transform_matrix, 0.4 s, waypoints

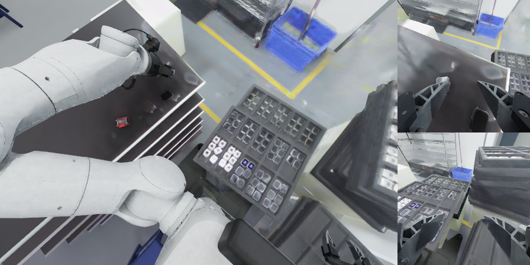R 252 -415 252, 76 29 -58, 35 -94 0, 79. L 306 498 399, 51 11 -85, 25 -97 3, 55. Camera 93 144 939, 19 16 -97, 65 -76 0
right matrix: 0.540 0.353 0.764 0.252 0.203 -0.936 0.289 -0.415 0.817 -0.001 -0.576 0.252; gripper: 0.079
left matrix: 0.820 0.250 0.515 0.306 0.227 -0.968 0.109 0.498 0.525 0.027 -0.850 0.399; gripper: 0.055

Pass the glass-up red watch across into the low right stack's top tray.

left matrix: 0.709 0.363 0.605 0.267 0.273 -0.932 0.239 0.545 0.650 -0.005 -0.760 0.392; gripper: 0.053
